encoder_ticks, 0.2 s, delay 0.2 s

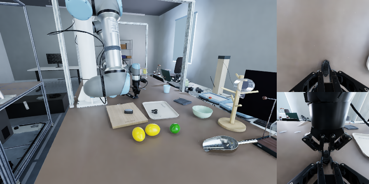R joints 4 -60 83 -53 38 71, 383 -65 16, 81 13 -57, 15 -99 -1, 29. L joints -24 -149 -68 -98 -106 -84, 410 -60 23, 0 0 -100, 18 -98 0, 21. Camera 49 -1247 464, 29 91 -31, 95 -31 0
2091,1360,2997,1442,2485,2856,29,1773,355,1280,939,840,1098,21

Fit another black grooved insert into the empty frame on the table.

2091,1360,2997,1442,2485,2856,0,1773,354,1278,940,839,1104,36
